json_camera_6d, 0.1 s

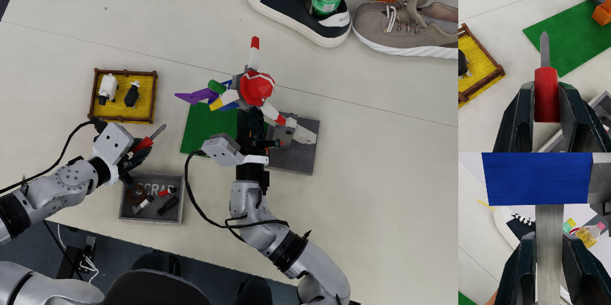R 37 -81 837, 1 -99 16, 66 -11 -74, 18. L -160 -12 901, 58 -39 71, 72 65 -23, 18. Camera 947, 0 -29 -96
{"right": {"position": [0.037, -0.081, 0.837], "rotation": [-0.747, -0.114, -0.654, 0.664, -0.114, -0.739], "gripper": 0.018}, "left": {"position": [-0.160, -0.012, 0.901], "rotation": [0.374, -0.644, -0.667, 0.720, 0.655, -0.229], "gripper": 0.018}}

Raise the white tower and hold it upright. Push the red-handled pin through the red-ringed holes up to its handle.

{"right": {"position": [0.040, -0.082, 0.830], "rotation": [-0.695, -0.121, -0.709, 0.719, -0.089, -0.690], "gripper": 0.005}, "left": {"position": [-0.129, -0.005, 0.891], "rotation": [0.304, -0.656, -0.691, 0.742, 0.618, -0.260], "gripper": 0.003}}
